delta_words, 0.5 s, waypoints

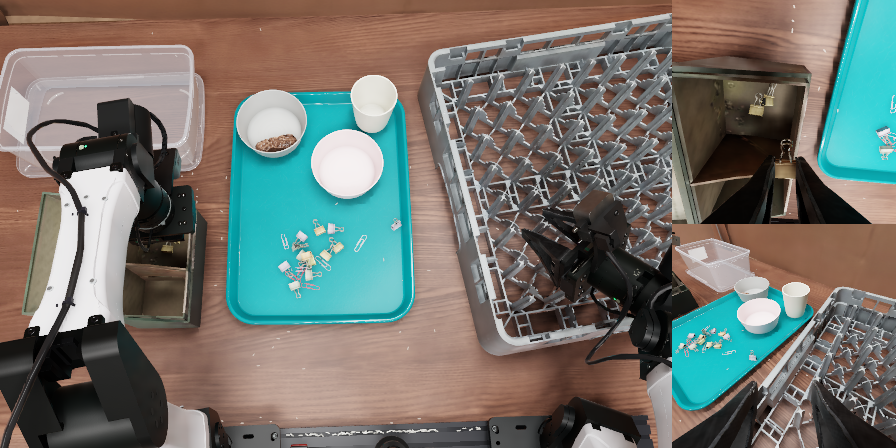R 260 702 219, -62 40 67, 74 1 67, 39. L -244 775 236, 0 100 1, 99 0 11, 16. Camera 906, -1 95 30, 100 1 0

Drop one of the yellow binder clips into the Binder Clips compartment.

R right 0 tipaway 0 open 1 L left 24 down 26 away 1 tipnear 1 cw 6 close 4
